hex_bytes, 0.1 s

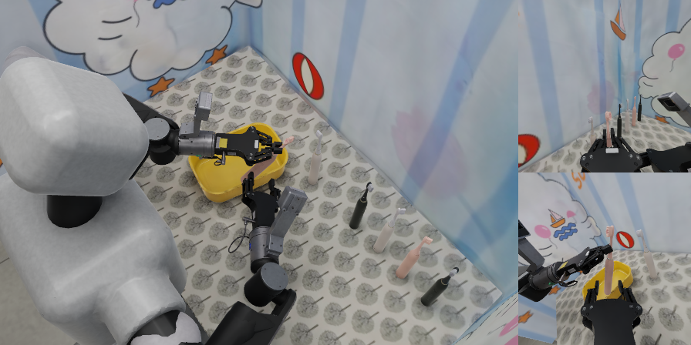R 6 953 562, -4 18 98, 87 50 -5, 46. L 41 889 611, 100 5 -4, -4 1 -100, 10. Camera 1118, 0 85 52, 100 0 0

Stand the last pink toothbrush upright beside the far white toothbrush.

8008008008008008005718057FC7F8800800800FFF
